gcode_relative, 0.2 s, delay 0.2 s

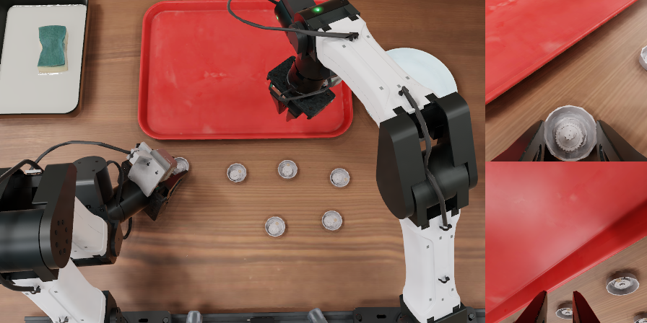R 372 -53 69, -14 21 -97, -74 -67 -3, 18. L 286 151 14, 61 -64 -47, -72 -69 1, 35. Camera 17 29 913, 30 0 -95, -2 -100 0

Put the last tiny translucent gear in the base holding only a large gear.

T1 G91 G1 X8.6 Y-27.8 Z-1.1 A-1.5 B-1.4 C0.1 S16.8
T2 G91 G1 X0.0 Y0.0 Z0.0 A0.0 B0.0 C0.0 S29.5
